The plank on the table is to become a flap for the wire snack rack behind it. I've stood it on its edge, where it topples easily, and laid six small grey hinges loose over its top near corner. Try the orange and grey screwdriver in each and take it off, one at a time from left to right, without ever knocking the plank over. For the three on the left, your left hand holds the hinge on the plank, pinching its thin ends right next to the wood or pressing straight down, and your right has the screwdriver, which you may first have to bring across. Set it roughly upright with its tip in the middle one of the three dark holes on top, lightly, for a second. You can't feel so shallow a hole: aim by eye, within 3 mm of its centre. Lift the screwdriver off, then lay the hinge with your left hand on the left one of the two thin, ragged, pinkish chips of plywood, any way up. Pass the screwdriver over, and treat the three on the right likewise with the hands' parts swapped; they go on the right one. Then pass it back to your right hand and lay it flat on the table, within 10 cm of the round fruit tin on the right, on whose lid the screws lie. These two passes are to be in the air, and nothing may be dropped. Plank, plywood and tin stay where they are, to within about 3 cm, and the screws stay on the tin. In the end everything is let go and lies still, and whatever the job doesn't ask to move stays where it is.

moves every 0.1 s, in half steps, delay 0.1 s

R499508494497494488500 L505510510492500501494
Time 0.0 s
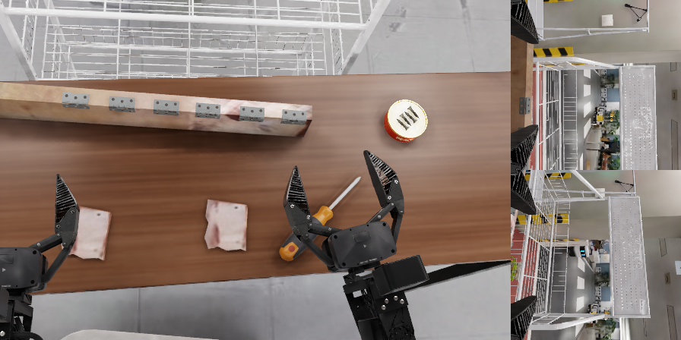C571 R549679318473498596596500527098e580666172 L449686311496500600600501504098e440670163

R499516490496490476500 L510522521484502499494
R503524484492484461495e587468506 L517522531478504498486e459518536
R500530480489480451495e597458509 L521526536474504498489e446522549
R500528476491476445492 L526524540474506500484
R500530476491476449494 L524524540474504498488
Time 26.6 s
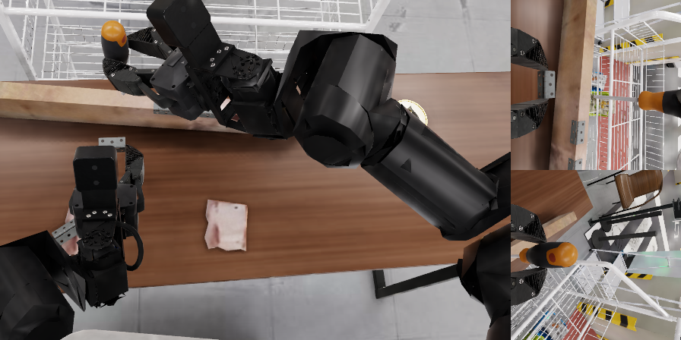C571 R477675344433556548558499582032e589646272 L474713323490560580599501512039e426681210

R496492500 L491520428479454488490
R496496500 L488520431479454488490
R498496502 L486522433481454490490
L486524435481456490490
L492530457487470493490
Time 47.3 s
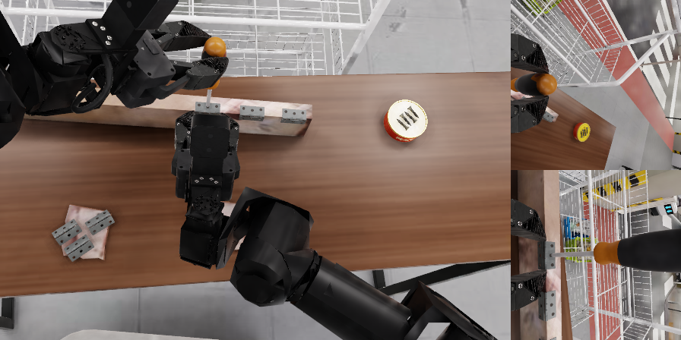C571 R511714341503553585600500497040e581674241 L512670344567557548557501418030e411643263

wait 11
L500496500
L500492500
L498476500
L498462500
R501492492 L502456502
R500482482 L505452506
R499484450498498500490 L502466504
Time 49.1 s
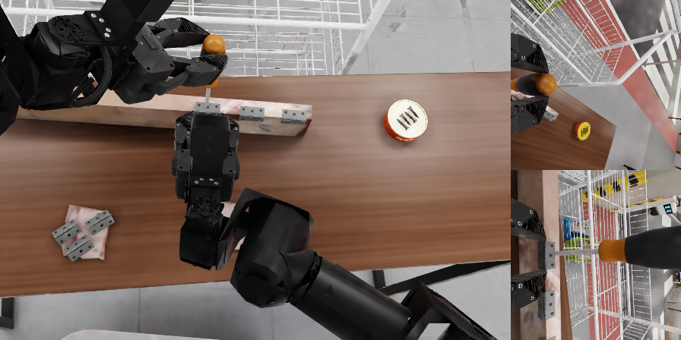C571 R511713340503553585600500497040e582674241 L512667344566559547558500418030e411642264

R499488424498494500490 L503474506
R500508410489474495490 L502482504
R504520411483458491490 L504482504
R517520424481452492490e595452487 L504482504
R515522426479448492490 L504482504
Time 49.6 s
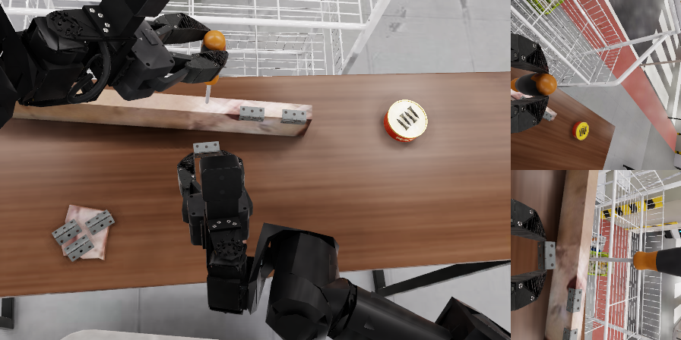C571 R511714321487560579598497518040e595670236 L512665344566558547558500418030e412641264

R520522434481450490490 L502486502
R518520436483448489490 L502492500
R518522436481448490490 L502494500
R520524434481448490490
R516528454487462493490
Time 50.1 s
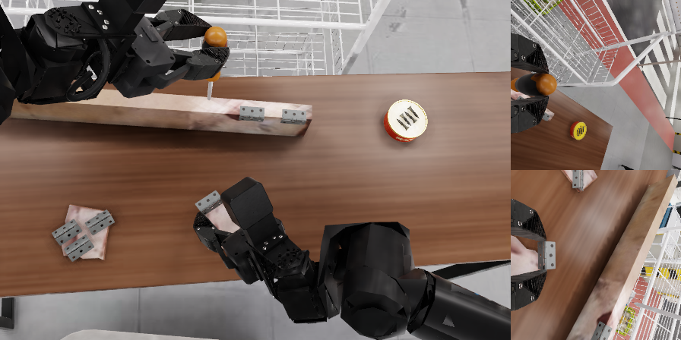C571 R514721303460575552578499562040e613655237 L512663344567558547558501418030e412641265

R514534473493478495490
R507538483496490496490
R507538493
R504522498
R499510494
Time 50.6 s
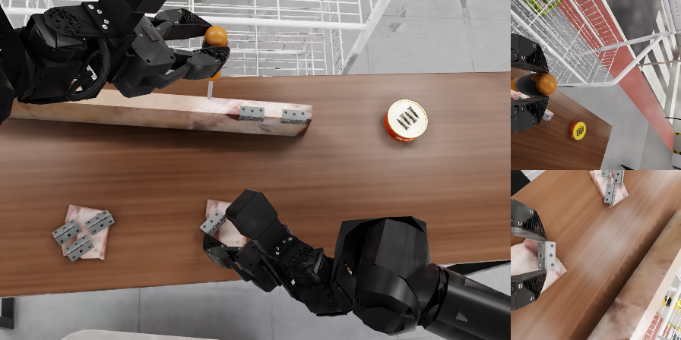C571 R516728298455579543568499573040e616651238 L512663344567557547558501418030e412641265

hold
hold
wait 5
R500500500500500500514 L514500499
R500500500500500500512 L528500497
R500500500500500500510 L546504496
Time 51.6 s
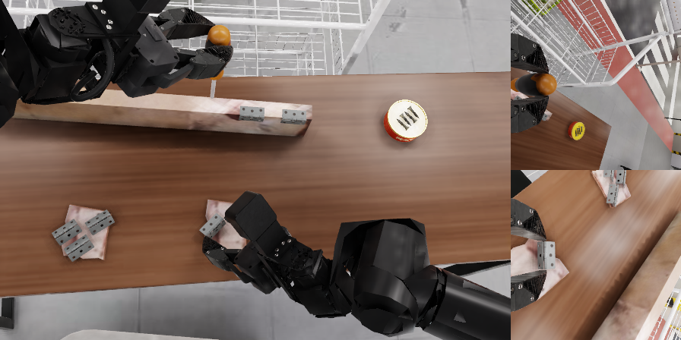C571 R515729297455579542568500573044e616651238 L514662344567557548558501418030e413641265

L554506497
R504482498 L558508493
R507464493 L554508495500502500490
R518452524506518501500 L540508496
R525452552512538503500 L528508499
